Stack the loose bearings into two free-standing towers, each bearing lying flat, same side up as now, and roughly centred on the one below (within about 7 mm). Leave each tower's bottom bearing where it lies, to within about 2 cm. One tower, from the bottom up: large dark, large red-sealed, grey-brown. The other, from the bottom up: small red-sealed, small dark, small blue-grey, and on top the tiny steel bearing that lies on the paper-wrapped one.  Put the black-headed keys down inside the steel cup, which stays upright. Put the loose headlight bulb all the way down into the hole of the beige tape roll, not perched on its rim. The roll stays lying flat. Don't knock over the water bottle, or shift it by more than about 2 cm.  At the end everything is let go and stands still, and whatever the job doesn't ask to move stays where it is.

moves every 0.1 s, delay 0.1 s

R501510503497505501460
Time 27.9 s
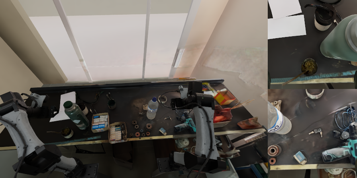C547 R573652347498587550600499505098 L367652334496587550600501505098

R502521506494510502460
R503531510491516504462
R505535512489520505480
R506536512489523506490
R506536512490524506500
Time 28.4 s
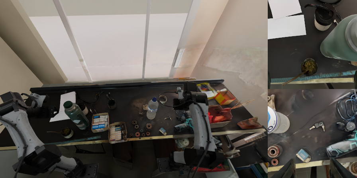C547 R574664350500593537599504489039 L367652334496587550600501505098

R506535511491524506500
R505535511491524506500
R505535511491524506500
R504535511491525506500
R504535510491525507500
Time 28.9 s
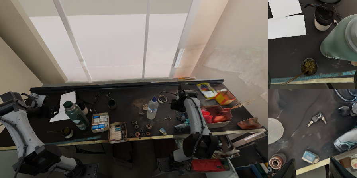C547 R575680354501597523591508460039 L367652334496587550600501505098

R504536510491524507500
R504535511491524507500
R503534512491524507500
R503533512491525507500
R504532513492525508500
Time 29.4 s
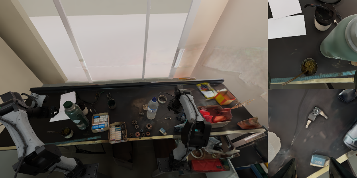C547 R576695358498600507576506436039 L367652334496587550600501505098

R504531513492525508500
R504530513493525508500
R504529515493525507500
R504526516494524507500
R503516516497518505500
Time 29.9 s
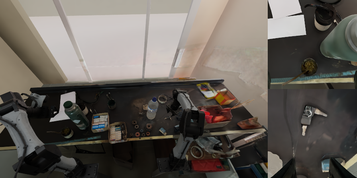C547 R576710359490599492554499416039 L367652334496587550600501505098

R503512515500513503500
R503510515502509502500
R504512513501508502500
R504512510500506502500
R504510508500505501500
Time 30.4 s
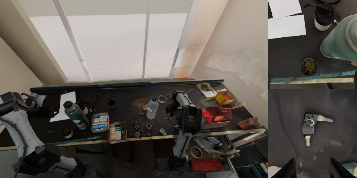C547 R576717362486598490545497411039 L367652334496587550600501505098

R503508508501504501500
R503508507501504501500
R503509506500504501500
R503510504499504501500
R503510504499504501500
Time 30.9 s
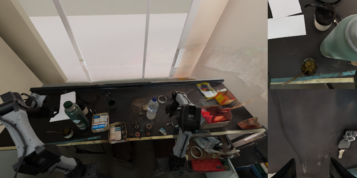C547 R576720363485598490542497409039 L367652334496587550600501505098

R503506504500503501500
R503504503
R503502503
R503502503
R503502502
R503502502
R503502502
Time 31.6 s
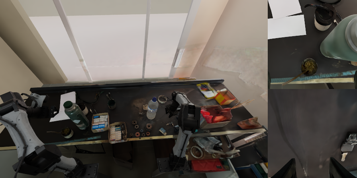C547 R577721363484598490541497409039 L367652334496587550600501505098

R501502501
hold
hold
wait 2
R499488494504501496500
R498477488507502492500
